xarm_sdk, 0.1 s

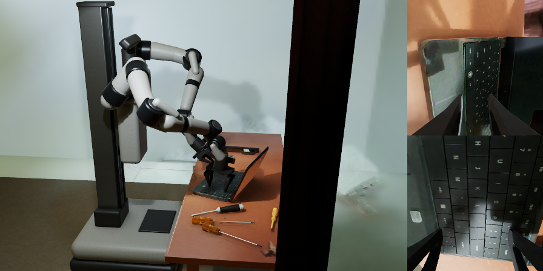R 386 -213 34, -11 5 -99, 92 -36 -12, 69. L 365 -41 73, 74 -12 -66, 62 -24 75, 27. Camera 477 -1756 823, -9 94 -34, 100 10 0
right.set_servo_cartesian([385.7, -212.9, 34.3, -173.0, -0.2, 68.5])
right.set_gripper_position(653)
left.set_servo_cartesian([365.5, -40.7, 72.6, 131.4, -5.9, 75.8])
left.set_gripper_position(254)

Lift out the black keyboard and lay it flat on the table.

right.set_servo_cartesian([385.5, -215.2, 30.3, -169.7, 0.4, 68.6])
right.set_gripper_position(658)
left.set_servo_cartesian([365.4, -40.5, 72.4, 131.4, -6.0, 75.7])
left.set_gripper_position(252)
